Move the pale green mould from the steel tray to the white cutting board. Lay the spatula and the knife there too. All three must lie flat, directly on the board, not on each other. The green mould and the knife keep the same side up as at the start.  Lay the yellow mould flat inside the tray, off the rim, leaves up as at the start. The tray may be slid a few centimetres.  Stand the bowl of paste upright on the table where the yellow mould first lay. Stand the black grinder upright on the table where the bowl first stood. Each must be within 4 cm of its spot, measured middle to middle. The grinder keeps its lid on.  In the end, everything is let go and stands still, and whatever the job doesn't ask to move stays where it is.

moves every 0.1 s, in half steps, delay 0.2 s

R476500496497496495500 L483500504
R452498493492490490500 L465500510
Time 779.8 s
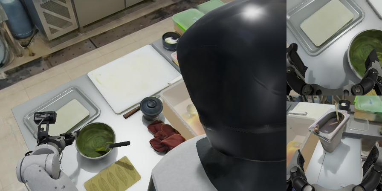C553 R610678413433530568570497571121e629700308 L420707366497562578600496507121e475701263

R405496485487480478492e562468507 L460498511
R371494479484474471492e586450525 L467496510e463492499
R355498471481468467489 L482496506e471492491
R356496473481468467493 L495500503
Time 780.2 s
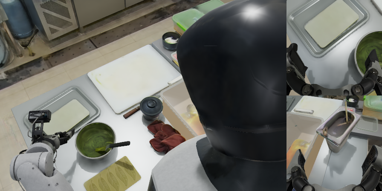C553 R600678413432538562566498575118e634698309 L415707367497563578600496507121e472701265

R357494471483468467490e582402621
R360496468485468468493e577364640
R368508458484470463490
R375512455485472461493 Le489496487
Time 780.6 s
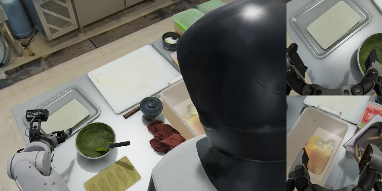C553 R567677406432563537547499588104e649682329 L412707368497562578600496507121e468700264

R374512451489480462488e401470653 Le485496484
R358510441491484461491e360484651 L501502496
R348512424493484461487e355444648
R350514416494484464491e357402632
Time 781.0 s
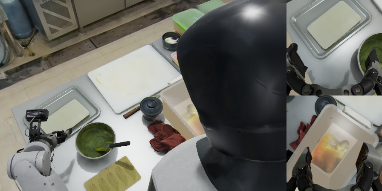C553 R545682398445581520535500594091e645666356 L412707368497562578600496507121e467699262

R368524418495486462487e350384608
R377528421495488462491e336388580
R383528424496490464487
R383528422496490466491 Le488496489
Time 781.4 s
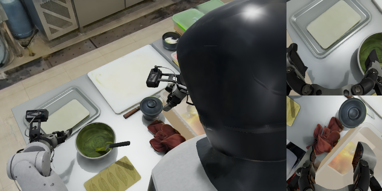C553 R518687381466594509527501596075e616653378 L412707368497563578600496507121e467699262

R384532418494488466487e314424487 Le489496487
R384532420494490466491e313428458
R393528431497492470489
R405526436496492474493
